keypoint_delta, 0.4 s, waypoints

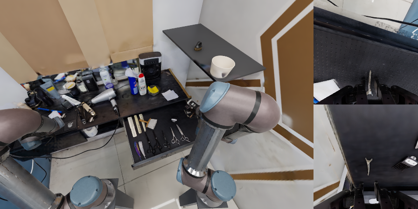R 262 876 640, -19 77 61, -96 0 -29, 26. L -870 903 493, -30 87 40, -80 0 -61, 22. Camera 921, 0 78 63, 100 0 0

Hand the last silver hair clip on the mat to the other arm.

R500500500496500499504500501 L500506500505500503497500497
